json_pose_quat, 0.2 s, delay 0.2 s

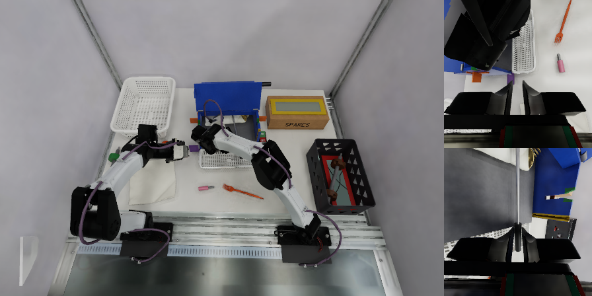R 367 -49 81, 64 -49 -59, 5 -74 67, 17. L 290 162 137, 27 -83 -48, -91 -6 -41, 20. Camera -171 2 960, 51 2 -86, 3 -100 0
{"right": {"position": [0.367, -0.049, 0.081], "rotation": [0.328, 0.880, 0.145, 0.310], "gripper": 0.017}, "left": {"position": [0.290, 0.162, 0.137], "rotation": [0.190, 0.555, -0.658, 0.471], "gripper": 0.020}}

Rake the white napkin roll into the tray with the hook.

{"right": {"position": [0.342, -0.057, 0.097], "rotation": [0.339, 0.874, 0.139, 0.318], "gripper": 0.000}, "left": {"position": [0.290, 0.161, 0.137], "rotation": [0.191, 0.554, -0.658, 0.472]}}
